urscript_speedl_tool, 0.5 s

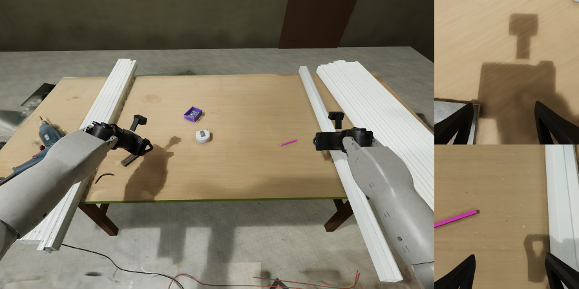R 415 622 573, -2 73 69, 100 1 2, 67. L -293 642 570, 33 80 50, 84 -1 -54, 58. Base. Camera 714, 0 75 67, 100 1 0

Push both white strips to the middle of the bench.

speedl(in_tool([0.073, 0.057, 0.115, 0.01, -0.20, 0.01]), a=5) # right
rq_move(66) # right
speedl(in_tool([-0.137, -0.122, -0.090, -0.08, -0.16, 0.15]), a=5) # left
rq_move(92) # left
set_base([0.000, 0.000, 0.006])
